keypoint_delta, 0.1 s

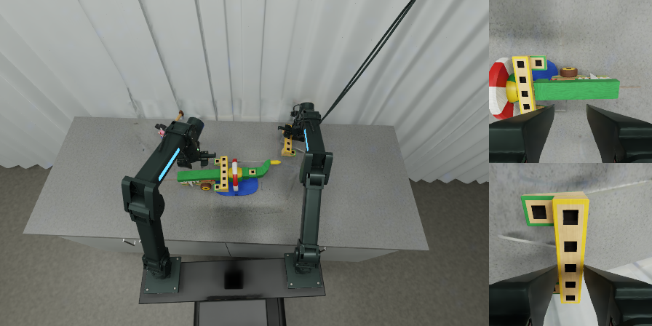R 207 1006 663, -25 93 27, -95 -29 11, 31. L -198 889 448, 1 100 -1, -100 1 -4, 39. Camera 1137, -1 89 46, 100 1 0

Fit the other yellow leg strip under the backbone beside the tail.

R474442477497495506525508501 L500500500495500500504500500
